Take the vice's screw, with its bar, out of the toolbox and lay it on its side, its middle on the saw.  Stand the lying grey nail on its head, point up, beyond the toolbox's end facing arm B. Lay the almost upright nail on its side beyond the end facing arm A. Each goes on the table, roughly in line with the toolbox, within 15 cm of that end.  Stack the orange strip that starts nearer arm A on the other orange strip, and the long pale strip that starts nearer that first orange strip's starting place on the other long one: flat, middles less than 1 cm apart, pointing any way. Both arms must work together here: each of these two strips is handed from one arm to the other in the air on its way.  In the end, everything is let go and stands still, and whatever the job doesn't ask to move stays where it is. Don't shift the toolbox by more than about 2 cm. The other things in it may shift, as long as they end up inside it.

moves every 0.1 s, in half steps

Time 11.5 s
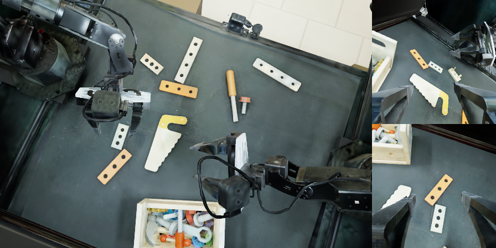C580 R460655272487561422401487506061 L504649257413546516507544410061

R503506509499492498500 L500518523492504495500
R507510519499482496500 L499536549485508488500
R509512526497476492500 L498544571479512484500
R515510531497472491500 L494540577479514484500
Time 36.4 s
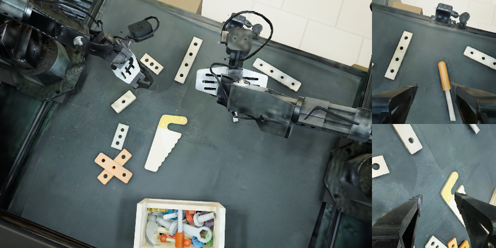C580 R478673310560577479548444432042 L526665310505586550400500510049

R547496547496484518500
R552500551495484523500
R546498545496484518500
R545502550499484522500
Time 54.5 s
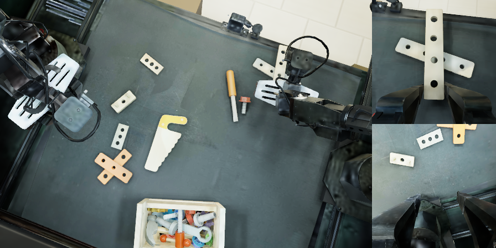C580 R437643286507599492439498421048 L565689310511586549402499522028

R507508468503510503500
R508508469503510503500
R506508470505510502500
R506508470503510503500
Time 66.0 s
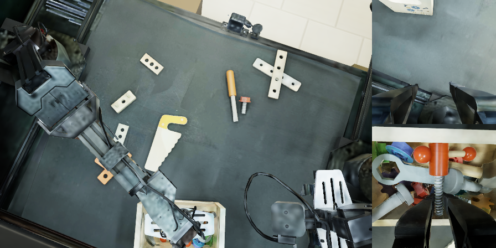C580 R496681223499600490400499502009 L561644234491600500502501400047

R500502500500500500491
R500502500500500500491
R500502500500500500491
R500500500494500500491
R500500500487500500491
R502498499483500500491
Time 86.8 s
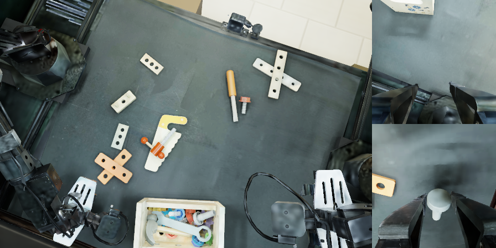C580 R434689230496600499464498407030 L561644234491600500502501400047

R502514499503500509490
R509512497
R511506496
R509500495
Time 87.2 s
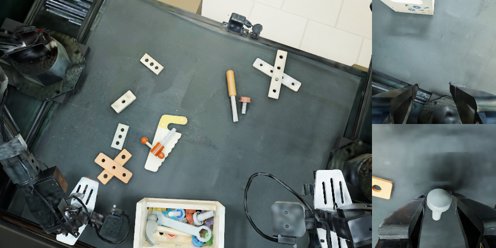C580 R434691231493600502464499407030 L561644234491600500502501400047

R509498497
R509496497
R509496497497500499520
R509496497497500499520
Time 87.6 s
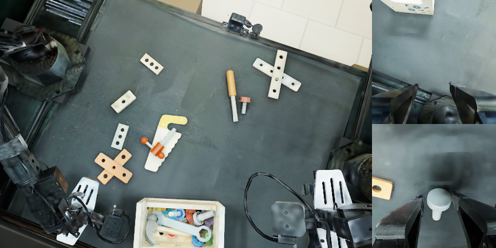C580 R434691231493600501464499407041 L561644234491600500502501400047

R508496497497500499514
R504498499
hold
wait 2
R500498500497500491500
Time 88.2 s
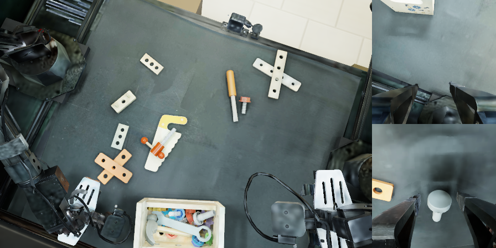C580 R435691230494600500464498407048 L561644234491600500502501400047

R498498501491500482500
R491498503487502471500
R482496504485504463500
R482496502483506459500
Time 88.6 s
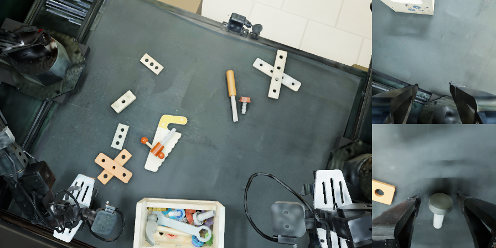C580 R435692230512599493465498406048 L561644234491600500502501400047

R484496504483506457500
R487498505484506457500
R486498507484508457500
R486498507485508459500
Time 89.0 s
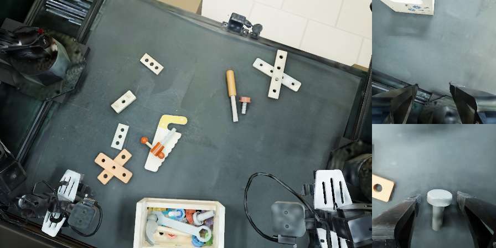C580 R434692231537591483466497406048 L561644234491600500502501400047

R486498507485510459500
R486500507486510456500
R488500507488510455500
R489502510490508455500
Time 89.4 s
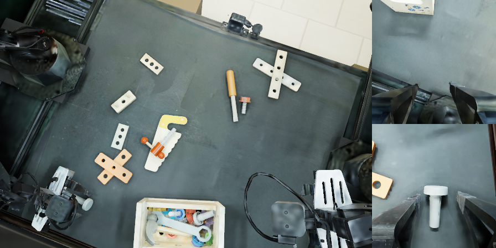C580 R431690230558577472463494407048 L561644234491600500502501400047

R490506512490506455500
R490508514490506455500
R488508515490506455500
R490506514493506462500
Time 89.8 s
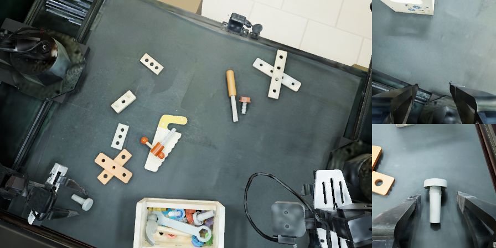C580 R430691231575557466461495408048 L561644234491600500502501400047

R492504513495506468500
R497506514499504479500
R500506513502502489500
R500506513504500494500
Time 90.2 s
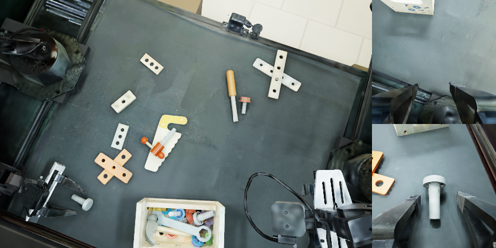C580 R429691231580548463459497409048 L561644234491600500502501400047

R500506513
R500506511
R500506511
R499504509
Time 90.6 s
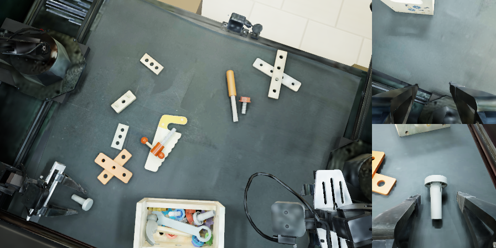C580 R429691232580547464460498408048 L561644234491600500502501400047

R498504507
hold
hold
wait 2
R501502502500500500494
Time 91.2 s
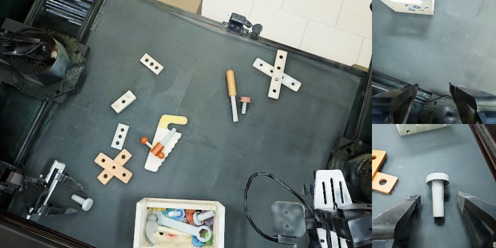C580 R429692233580547464460499408047 L561644234491600500502501400047

R500504500500502500494
R498506501500502500489
R497506499500502500492
R497504499501502502495
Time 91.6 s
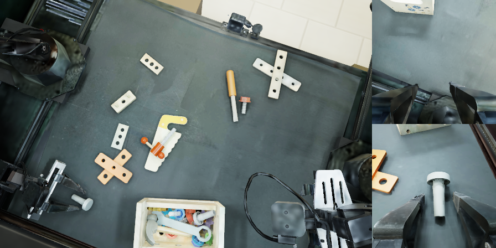C580 R429692233581547463459499409037 L561644234491600500502501400047

R497504499
R498504501501502502485
R498502501501502502485
R497504499501502502491
